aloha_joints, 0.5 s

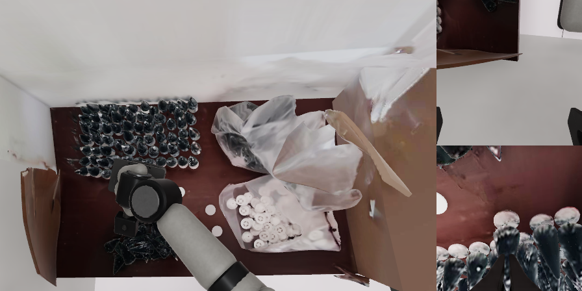R joints -43 -2 -51 -61 -70 -30 -72, 519 74 62, 20 -5 -98, 21 98 -1, 3. L joints -146 92 -126 -142 18 38 -61, 233 206 329, 28 -1 -96, -96 -1 -28, 89. Camera 433 -91 846, 20 2 -98, 2 -100 -2
[-2.549, 1.598, -2.205, -2.484, 0.322, 0.662, -1.069, 0.99, -0.750, -0.031, -0.894, -1.056, -1.215, -0.523, -1.264, 0.04]

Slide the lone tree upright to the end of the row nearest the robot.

[-2.549, 1.598, -2.205, -2.484, 0.322, 0.662, -1.069, 0.99, -0.750, -0.069, -0.874, -0.996, -1.253, -0.539, -1.233, 0.00]
